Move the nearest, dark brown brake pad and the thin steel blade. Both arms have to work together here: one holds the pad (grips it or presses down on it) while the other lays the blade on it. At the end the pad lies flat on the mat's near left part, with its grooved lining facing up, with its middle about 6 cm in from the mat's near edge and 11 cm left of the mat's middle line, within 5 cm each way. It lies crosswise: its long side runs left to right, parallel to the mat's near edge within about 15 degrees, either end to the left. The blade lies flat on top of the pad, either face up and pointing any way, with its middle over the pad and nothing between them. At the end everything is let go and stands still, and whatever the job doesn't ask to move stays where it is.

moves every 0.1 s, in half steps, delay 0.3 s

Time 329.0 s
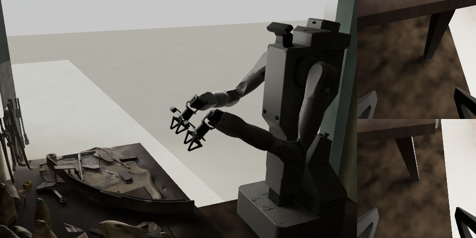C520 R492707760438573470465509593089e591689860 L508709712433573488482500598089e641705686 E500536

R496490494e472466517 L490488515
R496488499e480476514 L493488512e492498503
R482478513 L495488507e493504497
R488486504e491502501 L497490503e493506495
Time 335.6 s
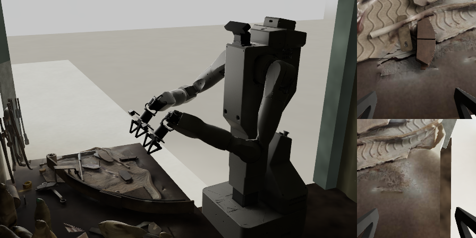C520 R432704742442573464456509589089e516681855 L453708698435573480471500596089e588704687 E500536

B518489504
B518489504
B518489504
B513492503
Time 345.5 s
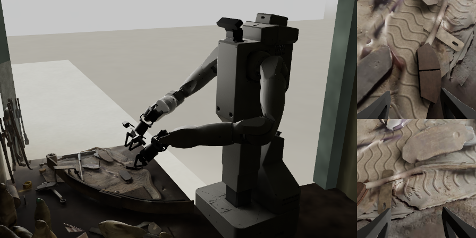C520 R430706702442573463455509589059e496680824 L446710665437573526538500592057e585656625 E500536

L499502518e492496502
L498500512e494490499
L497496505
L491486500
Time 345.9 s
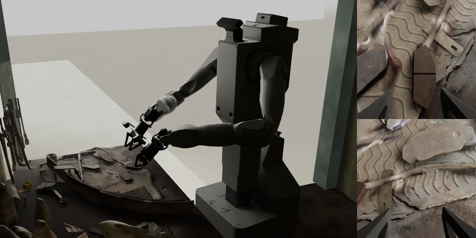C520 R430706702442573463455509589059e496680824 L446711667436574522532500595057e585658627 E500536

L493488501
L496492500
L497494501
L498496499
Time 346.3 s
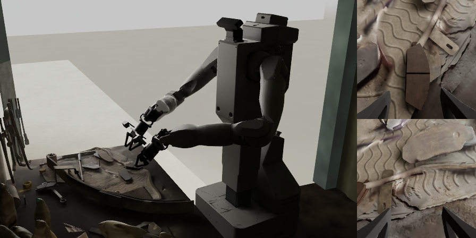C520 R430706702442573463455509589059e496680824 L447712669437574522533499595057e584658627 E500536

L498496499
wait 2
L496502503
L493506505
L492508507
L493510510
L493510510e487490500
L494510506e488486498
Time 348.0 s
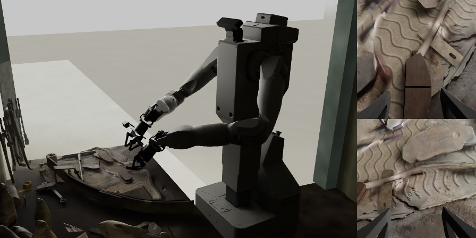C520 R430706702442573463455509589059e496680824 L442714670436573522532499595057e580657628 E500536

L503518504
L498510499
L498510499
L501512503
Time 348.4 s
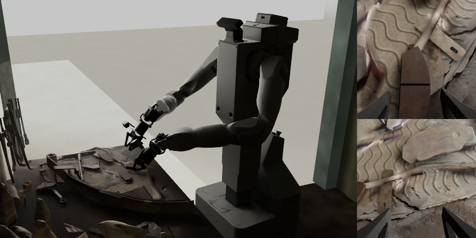C520 R430706702442573463455509589059e496680824 L443719671436574522532499595057e580657628 E500536

L501514503
L500500500
L500500500500500500500
hold
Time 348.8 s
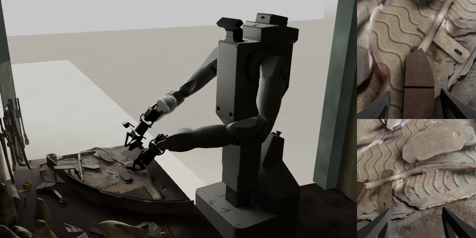C520 R430706702442573463455509589059e496680824 L442719670435573522532499595057e579657628 E500536

L504504502
L504504502
L502502501
L502502501500500500460
L502500501500500500460
L502502501500500500460
L500500496498500499464
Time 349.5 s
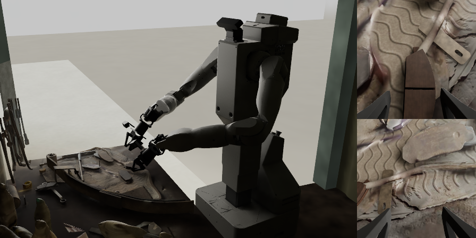C520 R430706702442573463455509589059e496680824 L442719670435573522532499595051e579657629 E500536

L500500496498500499464
L500500496498500499464
L499498497
hold
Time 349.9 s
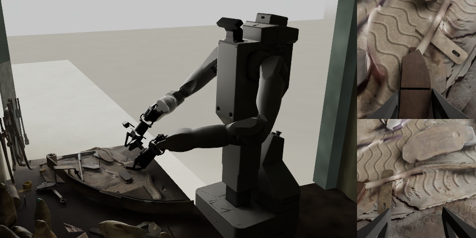C520 R430706702442573463455509589059e496680824 L442719671435573523532499595037e580657628 E500536

L499498497
hold
L505496496
L510492494
L525486488
L534484487500502500490
L535472473502518501490
L527460467502534501490
R505502487500500500496 L514454449500540500490
R509506471 L499454429500536504490
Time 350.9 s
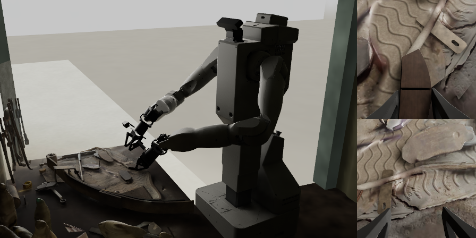C520 R430706702442573463455509589059e496681823 L448719669437574526537499593037e583654626 E500536

R516510458 L492458425501536507490
R514512457 L495466434502538505490
R509506475 L494476460501522503490
R509506480e534530466 L492478468501520503490
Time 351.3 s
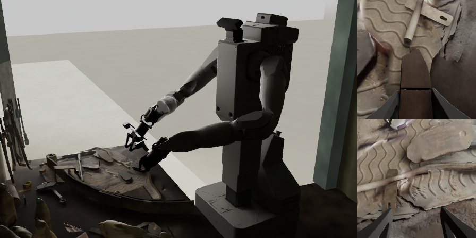C520 R431707699442573463455509589055e496681821 L451716661447574541559498581036e584647621 E500536

R506506480e535530464 L496478482503526504490
R518522476 L494480478503526504490
R522520480 L489478483503514504490
R507508488 L491476491504512502490
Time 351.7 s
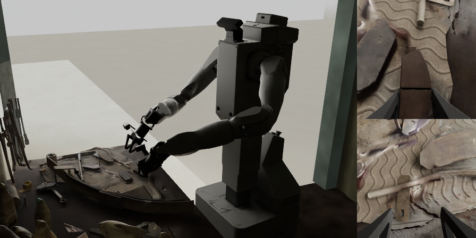C520 R430705694440571463455509589055e499685815 L453715650455574550573498569036e582642620 E500536

R500502491 L496482495504514502490
R500504491 L495484497504514502490
R503504490499502497500 L492484493503512504490
R504502488 L494482494501512503490e489504508
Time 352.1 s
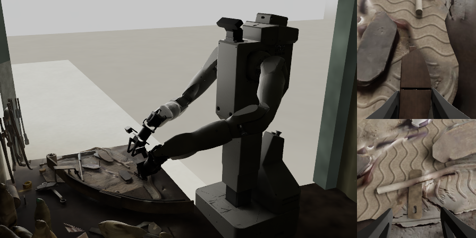C520 R434709690442572462454510588055e502688810 L454716645460574554580498561036e578641620 E500536

R508506489e506502489 L494482494501512503490e488504509
R513512489e500498496 L495484497505510503490
R502506496 L497488505504508500490
R495498502 L496486507
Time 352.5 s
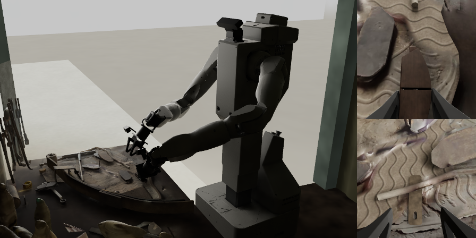C520 R433708688442572463456510589055e504689807 L454716641465575556584499554036e576641622 E500536

L493482510
L493478512
L492478511
L493482510
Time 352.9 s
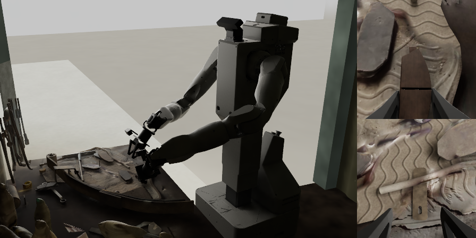C520 R435711687443573463455510589055e505689807 L454717640467575558586498551036e574642623 E500536

L494488506
L498492504
L499494502
L499496502
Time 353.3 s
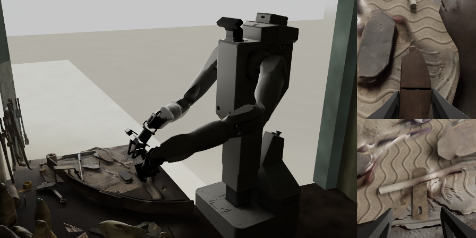C520 R435711687443573463455510589055e505689807 L453715641467574559586499551036e574641623 E500536

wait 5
L500504500
L501510498500502500490
L500510500
L501516498500502500490
L503520499
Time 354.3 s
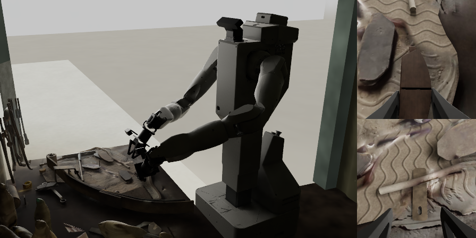C520 R435711687443573463455510589055e505689807 L453714641467573559587499550036e574641623 E500536

L504518502501504498490
L506518501
L504516500
L504518500
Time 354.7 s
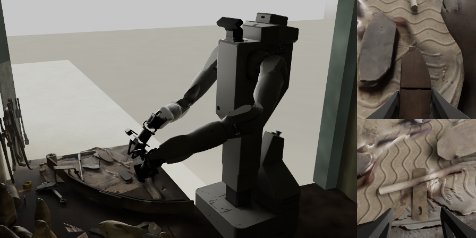C520 R435711687443573463455510589055e505689807 L452716641467573560587499549036e572642624 E500536

L504520500
L504522500
L504520500
L500500500500500500490
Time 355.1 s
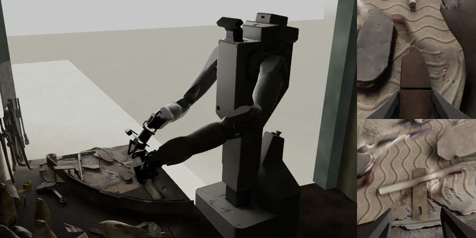C520 R435711687443573463455510589055e505689807 L452718641468572561588499548036e571643625 E500536

L500500500
L502504501
L503506499
L503506499
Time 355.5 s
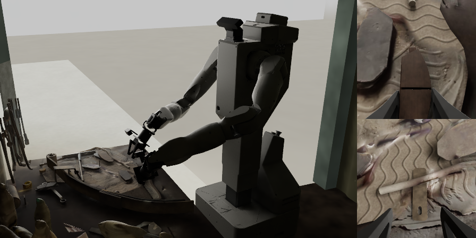C520 R435711687443573463455510589055e505689807 L452719641468572562588499547036e571644626 E500536

L503508499
L502506501
L502504501
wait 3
R496502498500500500495
R493508496500500500495
R493510496500500500493
R493506496499502502493
R491506495499502502493
R494506494500500500495
R493506496e512506486
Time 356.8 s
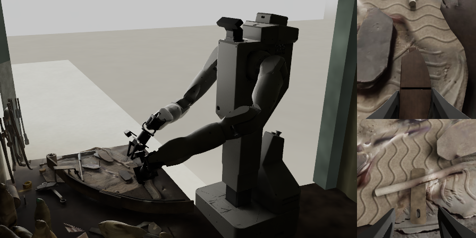C520 R434713687442573463456510589045e505689807 L452719641468572562588499547036e571644626 E500536

R491506495e515508485
R497508494
R506518497
R504520500
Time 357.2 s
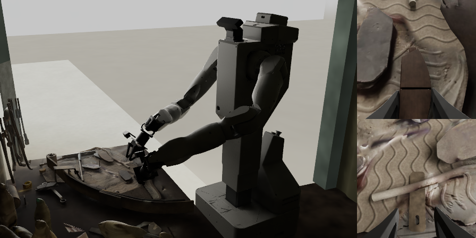C520 R430712686441572463456510589041e505689805 L452719641468572562588499547036e571644626 E500536

R502512501
R499510502e515506494
R502510501e517508493
R505516498
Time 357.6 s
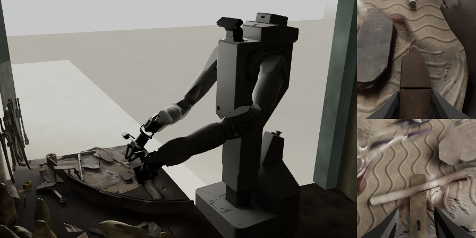C520 R431716686442573463456510589041e507690804 L452719641468572562588499547036e571644626 E500536

R508518498
R504514500
R502510501
R502514501e515508492
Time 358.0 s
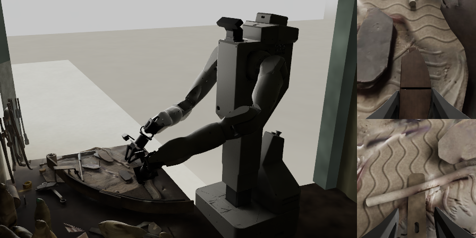C520 R431718686442573463456510589041e508691803 L452719641468572562588499547036e571644626 E500536

R502518501e520510493
R500500500500500500500
R500500500
hold
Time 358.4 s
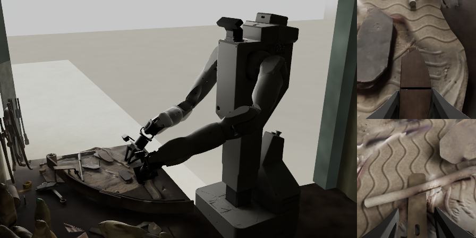C520 R430718685441571462456510589041e509692803 L452719641468572562588499547036e571644626 E500536

hold
R502506501
R502510501
R500508500498500499495
R502508501500500500495
R502508501501500498493
R504506500501500498493
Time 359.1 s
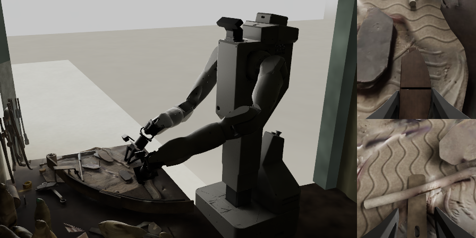C520 R430718685440571463456510589040e510692802 L452719641468572562588499547036e571644626 E500536

R505506498499500497493
R505506498499498497493
R505506498499498497493
R506506497499498497493
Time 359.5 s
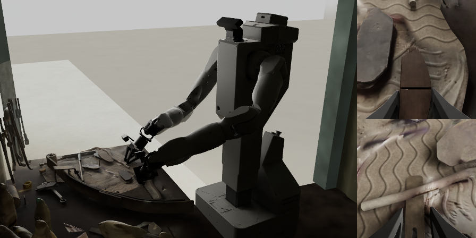C520 R429718686440571463456509589030e510692802 L452719641468572562588499547036e571644626 E500536

R505506498501500498493
R504506500501500498493
R504504502501500498495
R504504502503500499495
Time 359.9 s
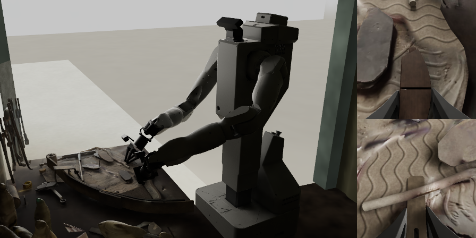C520 R429718685440571462456510589021e510692802 L452719641468572562588499547036e571644626 E500536

R504504502503500499507
R504504502
R504504502
R504504502
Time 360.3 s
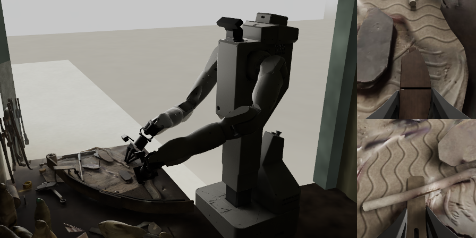C520 R429718685440571462456510589021e510692802 L452719641468572562588499547036e571644626 E500536

R504504502
R504504502
R504504502
R504504502
R505496503
R507492504
R524492511
R534490516
R540492522
R538492523e541522520
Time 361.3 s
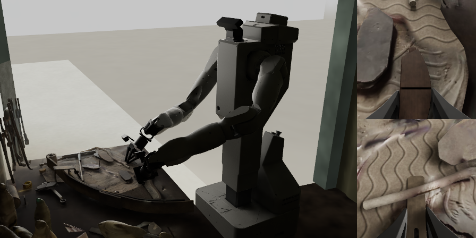C520 R431718686441572463456510589021e511693803 L452719641468572562588499548036e571644626 E500536

R527482521499494502500e531514523
R525478516499486502500
R516464504499472502500
R499452502498464504500
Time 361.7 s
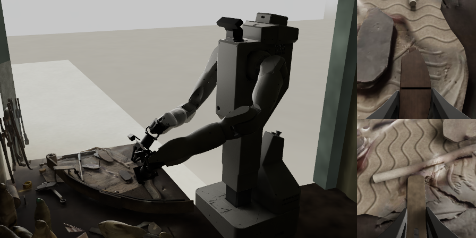C520 R439718689442572462454510588021e515695807 L452719641467572561588499548036e571644626 E500536

R481448501499464506500
R474442497498464508500
R473442490496464507500e404424543
R475448487498464508500e399412539
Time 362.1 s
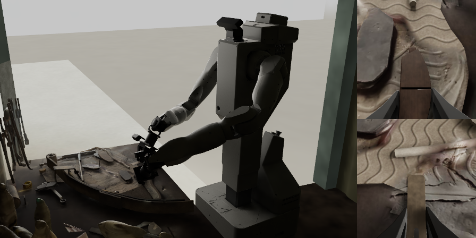C520 R446718688457575449434512574021e511692814 L452719641467572561588499548036e571644626 E500536

R470450479498462508500e399408527
R459450475497460510500e407408513
R458454468495460509500e414408499
R463458464495458509500e421410487
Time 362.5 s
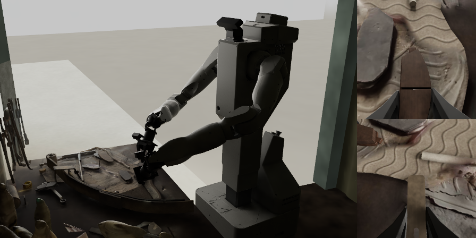C520 R448715685471575440419514557021e499683819 L452719641467572561588499548036e571644626 E500536

R466462461495456509500e426412476
R466460459495456509500e434414467
R465458456495456509500e440418456
R467458452495456509500e447424446
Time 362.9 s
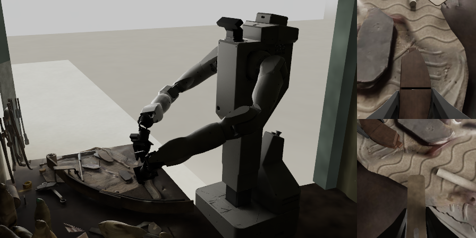C520 R447714679491574433406515529021e484668819 L452719641467572561588499548036e571644626 E500536

R469460452495456509500e456430438
R480458444494456506500
R485458444494458506500
R487464448494460506500
